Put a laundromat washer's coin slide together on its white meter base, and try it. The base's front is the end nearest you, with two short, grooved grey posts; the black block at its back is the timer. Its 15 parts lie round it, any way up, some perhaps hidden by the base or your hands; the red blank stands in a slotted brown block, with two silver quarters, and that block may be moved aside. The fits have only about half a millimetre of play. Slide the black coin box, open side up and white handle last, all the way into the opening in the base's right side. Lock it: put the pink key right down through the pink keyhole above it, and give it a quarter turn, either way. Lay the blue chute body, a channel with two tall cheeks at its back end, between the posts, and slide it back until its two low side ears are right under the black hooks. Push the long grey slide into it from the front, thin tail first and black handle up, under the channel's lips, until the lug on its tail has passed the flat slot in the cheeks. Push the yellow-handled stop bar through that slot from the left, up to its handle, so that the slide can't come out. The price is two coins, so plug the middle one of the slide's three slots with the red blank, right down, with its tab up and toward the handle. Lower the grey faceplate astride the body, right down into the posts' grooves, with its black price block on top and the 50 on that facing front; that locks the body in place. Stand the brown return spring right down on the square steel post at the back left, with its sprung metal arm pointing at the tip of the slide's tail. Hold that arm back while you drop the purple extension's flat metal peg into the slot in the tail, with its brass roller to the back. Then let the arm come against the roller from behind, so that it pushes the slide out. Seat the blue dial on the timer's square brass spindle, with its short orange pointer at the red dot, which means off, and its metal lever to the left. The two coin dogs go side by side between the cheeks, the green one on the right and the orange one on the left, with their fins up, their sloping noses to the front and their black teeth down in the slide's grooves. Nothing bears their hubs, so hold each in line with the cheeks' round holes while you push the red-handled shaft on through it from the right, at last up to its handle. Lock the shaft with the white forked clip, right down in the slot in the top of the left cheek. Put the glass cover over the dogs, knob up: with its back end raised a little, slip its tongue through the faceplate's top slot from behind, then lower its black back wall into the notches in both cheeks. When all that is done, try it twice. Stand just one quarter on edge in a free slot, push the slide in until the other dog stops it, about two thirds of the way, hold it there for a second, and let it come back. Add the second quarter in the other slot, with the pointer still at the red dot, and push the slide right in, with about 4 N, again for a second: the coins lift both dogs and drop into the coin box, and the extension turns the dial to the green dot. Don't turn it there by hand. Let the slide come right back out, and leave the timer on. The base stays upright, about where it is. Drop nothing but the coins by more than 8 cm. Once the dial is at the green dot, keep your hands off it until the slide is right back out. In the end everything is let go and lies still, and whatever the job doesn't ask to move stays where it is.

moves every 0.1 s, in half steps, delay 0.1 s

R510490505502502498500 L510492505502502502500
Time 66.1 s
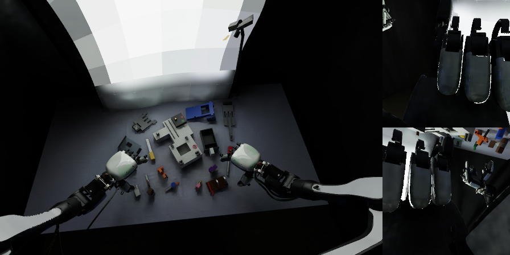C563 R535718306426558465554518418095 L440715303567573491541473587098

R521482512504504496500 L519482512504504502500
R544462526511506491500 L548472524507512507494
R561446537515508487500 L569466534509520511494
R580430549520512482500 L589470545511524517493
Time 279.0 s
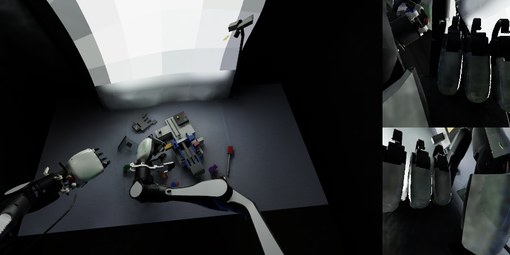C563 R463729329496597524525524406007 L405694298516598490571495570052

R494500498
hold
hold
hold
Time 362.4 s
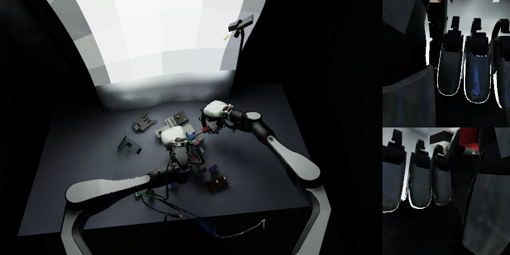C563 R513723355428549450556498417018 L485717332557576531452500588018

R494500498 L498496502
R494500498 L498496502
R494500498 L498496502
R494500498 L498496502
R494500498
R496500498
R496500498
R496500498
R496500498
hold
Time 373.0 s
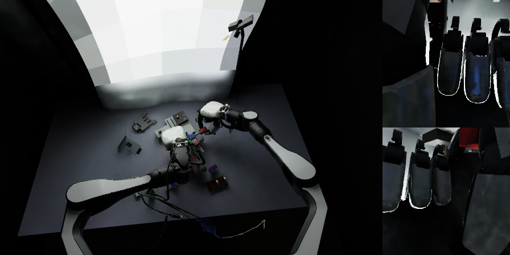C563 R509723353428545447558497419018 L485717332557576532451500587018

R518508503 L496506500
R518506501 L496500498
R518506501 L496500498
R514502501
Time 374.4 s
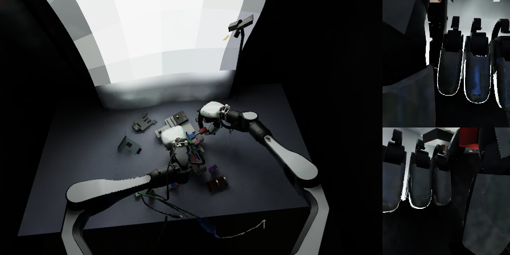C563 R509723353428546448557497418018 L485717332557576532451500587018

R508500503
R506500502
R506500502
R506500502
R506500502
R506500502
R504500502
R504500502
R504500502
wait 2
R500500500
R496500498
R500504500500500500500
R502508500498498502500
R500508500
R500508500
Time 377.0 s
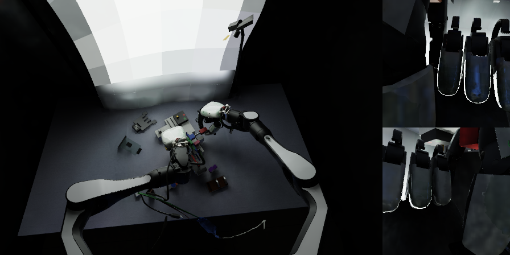C563 R509723353428544446559497419018 L485717332557576532451500587018

R496502498 L508500495
R492502495 L507504493
R496500496 L504506496
R502498498 L502508498
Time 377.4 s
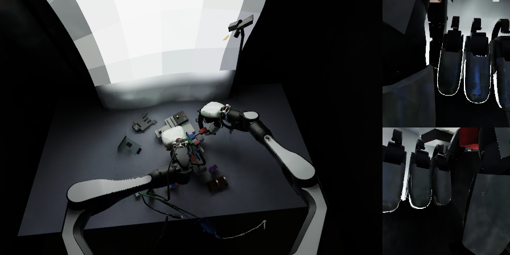C563 R509723353428544447558497419018 L485717332556576533451499587018

R502496500 L502508498
R498496500 L500510500
R496494500502500502500 L498510502
R494494500 L498510502
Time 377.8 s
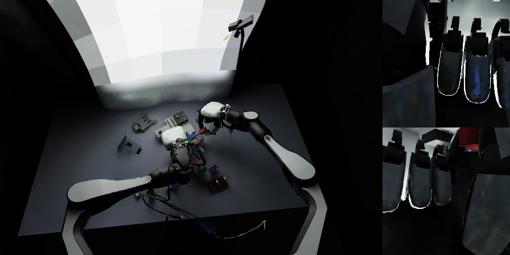C563 R509723353428544447558497419018 L485717332556576533451499587018

R496494498 L496506506
R496494498 L493502507
R496496498 L496500506
R494496500 L500500502
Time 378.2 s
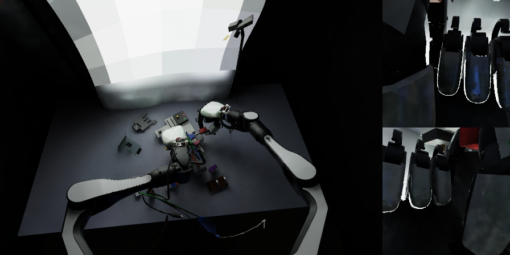C563 R509723353427544447558498418017 L485717332556576532451500587018

R494496500 L500498500
R494496500 L500496500
R492498499 L502496500
R492500497 L502494498
R494502496 L504496494
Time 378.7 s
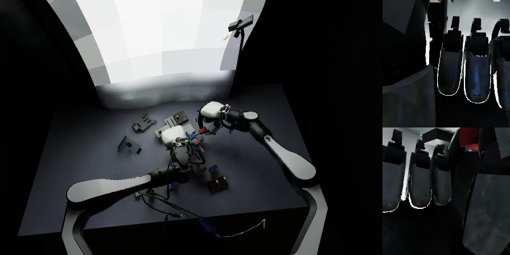C563 R509723353428544447558498419017 L485717332556576531451500587018

R495504494 L509500493
R497504494 L506504497
R497504494 L504508500
R494498496 L502506500
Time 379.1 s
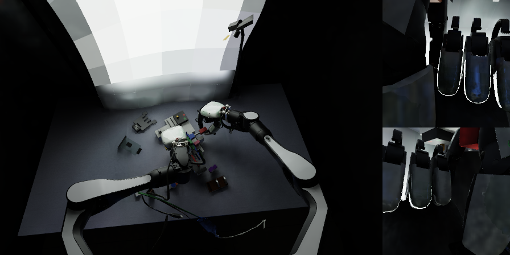C563 R509723353427544447558498419017 L485717332556576532451499587018

R492492497 L502506500
R494494498 L502506498
R494496498 L502506498
R494496498 L502506498
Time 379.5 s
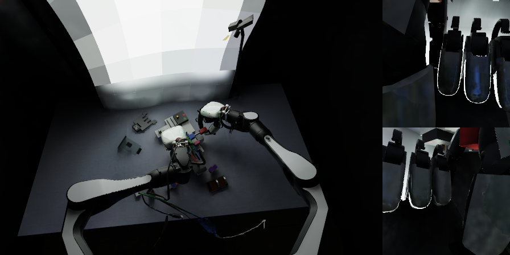C563 R509723353427544448558497418017 L485717332556576532451499587018

R494496498 L502504498
R494496498 L502506498
R494498498 L502506498
R494498498 L502506498
R496498498 L502506498
R496498498 L502506498
R496498498 L502506498
R496498498 L502506498
R496498498 L500506498
R496498498 L502506498
R496498498 L502506498
R496498498 L502506498
L502506498
L502506498
L502506498
L502506498
L502506498
L502506498498502500519
L502504498498502500519
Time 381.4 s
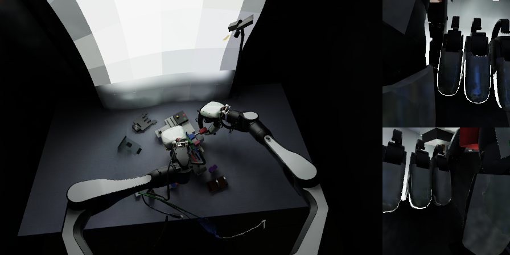C563 R509723353428545448558498418017 L485717332556576532451499587018

L502506498498500498512
L504506496498500498509
L504506494498502498507
L504508494498502498505
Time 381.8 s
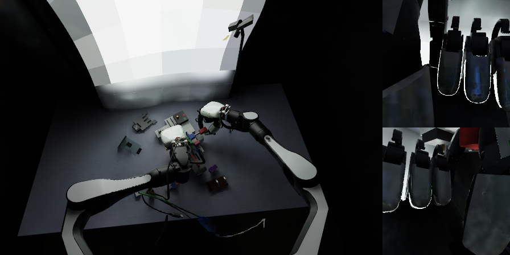C563 R509723353428545448558498418017 L484717333556576533450499587026

L507508493498502498505
L507506493498502500505
L504502494
L504498494
L503486492
L501474492
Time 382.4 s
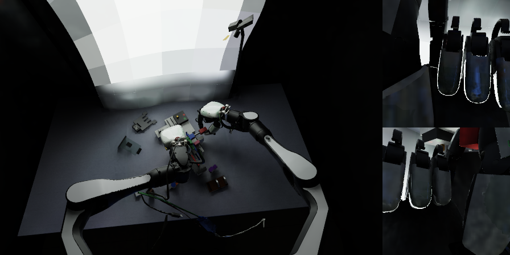C563 R509723353428544447558498418017 L484717333556576532451500587027

L497448494
R504500502 L492426497
R506500504 L492442503
R506500504 L494472503
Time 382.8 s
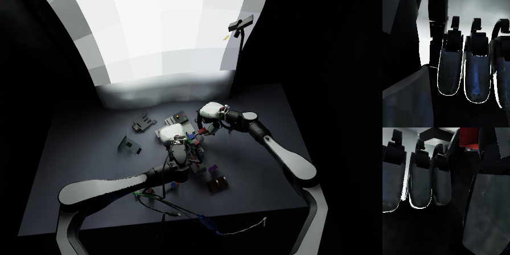C563 R508723352428544447558497419017 L484708331557576531452501588027

R506500504 L496492502
R504500504 L500492502
R504500502 L500492502
R504500502 L500494502
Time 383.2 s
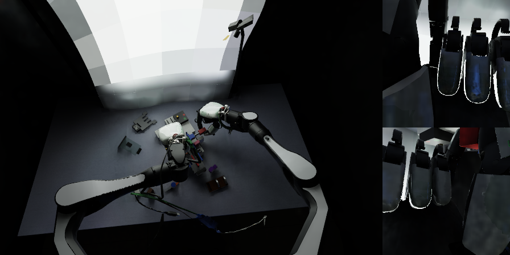C563 R508723352428544447558498419017 L483708331557576531451501587027

R504500502 L500496502
R504500502
hold
L491506491500510500500
L480514480500520500500
L455524464500536500505
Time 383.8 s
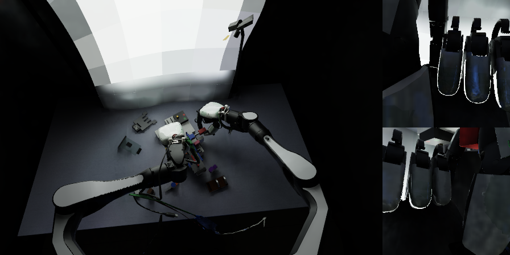C563 R508723352428544447558498419017 L483708330559576528457500590027

L438528453500550502505
L420528447500558502506
L412528445500560502505
L414526451500554502506
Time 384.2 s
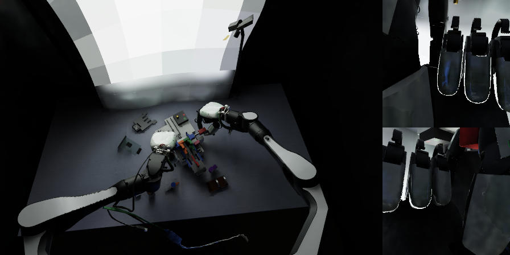C563 R508723352428544447558498419017 L474713321565576507490500600028

L417524457500550504505
L432520468501540506505
L442520475503534510505
L455516480503526510505
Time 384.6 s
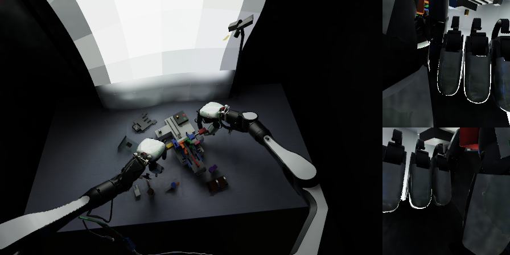C563 R508723352428544447558498419017 L463717313566574487520500598029

L461516483503526510505
L467514483503524508505
L465514487505524510505
L461516485505526508505
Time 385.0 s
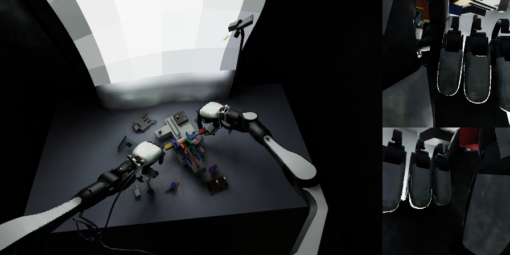C563 R508723352428544447558498419017 L459719308563574476535501594030

L459516483505528506505
L446522473505540508505
L441524465505548506500
L430532454507558509500
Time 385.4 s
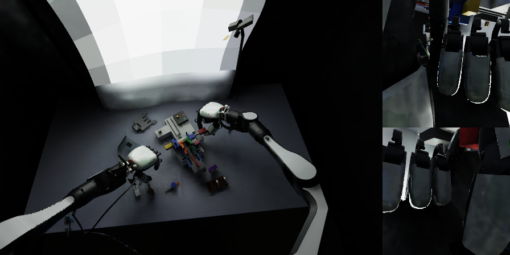C563 R508723352428544447558498419017 L452722303556575464555500584031

L428536446502564504500
L425538442500568502500
L425538442502570500500
L455524462500542500500
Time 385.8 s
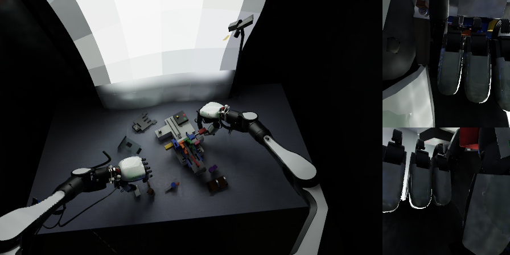C563 R508723352428544447558498419017 L436729291530577444588500547032

L485510487498514500500
hold
hold
hold
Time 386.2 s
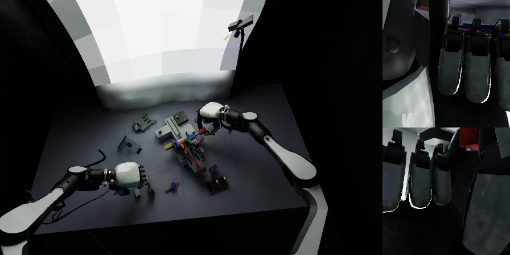C563 R508723352428544447558498419017 L434730289526577442591500541032

hold
L502512498
L502522498
L505538492
L505548490
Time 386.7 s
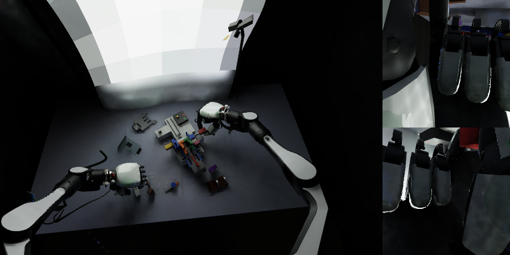C563 R508723352428544447558498419017 L434733289526577442591500541032

L507544491
L507536493
L504518496498502498466
L500508498498502500466
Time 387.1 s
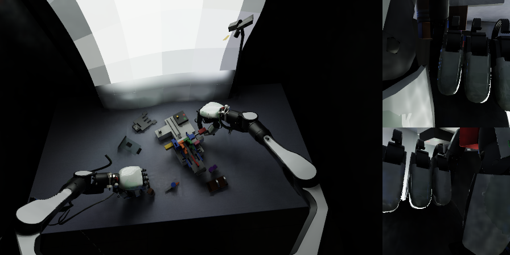C563 R508723352428544447558498419017 L435740288526577442591500541023

L502504498500500500480
L502504496500500500486
L500502498500500500486
L500502498500500502486
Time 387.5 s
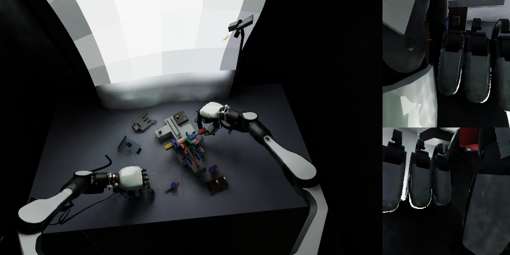C563 R508723352428544447558498419017 L435740288526577442591500541018

L502498498
L502494500
L502484500
L500474502
